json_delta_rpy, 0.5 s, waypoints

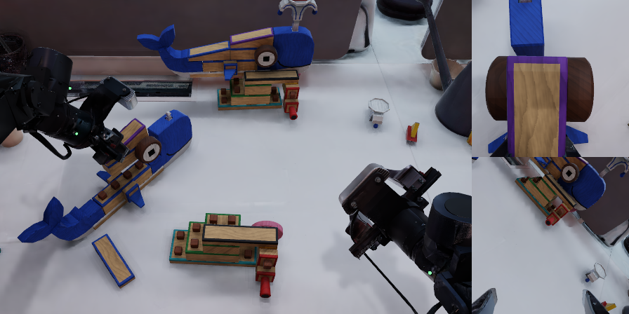R 395 -207 177, 89 33 -30, 45 -63 63, 60. L 499 214 144, 38 -41 -83, -68 -73 4, 31. Camera 6 2 707, 64 0 -77, 1 -100 1

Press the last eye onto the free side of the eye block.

{"right": {"position": {"x": -19.5, "y": -50.2, "z": 0.0}, "rotation": {"roll": 7.5, "pitch": 17.3, "yaw": -13.3}, "grip": 0.67}, "left": {"position": {"x": 10.0, "y": -3.9, "z": -36.0}, "rotation": {"roll": 4.4, "pitch": 0.6, "yaw": 5.5}, "grip": 0.21}}
